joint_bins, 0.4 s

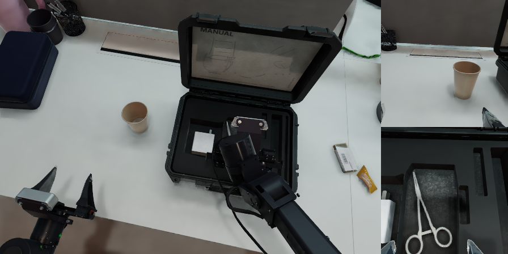R joints 38 99 79 -33 24 27, 402 -88 138, 65 2 -76, 4 -100 1, 66. L joints -1 2 1 2 0 -2, 250 302 161, 100 -1 -3, -1 -100 4, 88. Camera 146 -7 778, 42 8 -91, 19 -98 0

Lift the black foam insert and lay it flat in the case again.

128 162 180 90 120 137 117 128 128 128 128 128 128 255
